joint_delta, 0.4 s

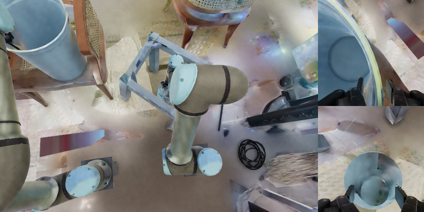R joints 82 -57 123 -157 -90 -32, 501 -205 254, 0 0 -100, -42 91 0, 72. L joints 101 -82 80 -92 -95 -38, 534 490 701, 8 -7 -99, -76 64 -11, 42. Camera 74 1 1334, 25 -10 -96, -14 -99 7

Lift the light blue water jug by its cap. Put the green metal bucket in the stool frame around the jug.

R500502501498500500499 L499497506496500499499
